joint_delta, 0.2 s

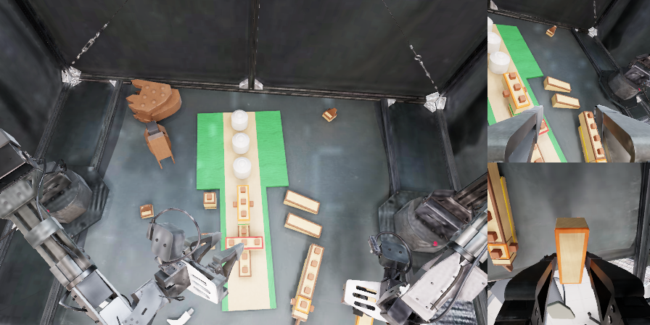R joints 50 -10 35 0 65 151, -214 -286 105, 0 -1 -100, -21 -98 1, 31. L joints -41 18 1 -112 -86 42, -125 16 240, 70 -59 -39, -40 -79 47, 50. Camera -260 -17 867, 44 2 -90, 8 -100 1

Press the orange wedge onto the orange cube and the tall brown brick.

R440532424500537455469 L500500500500500500499
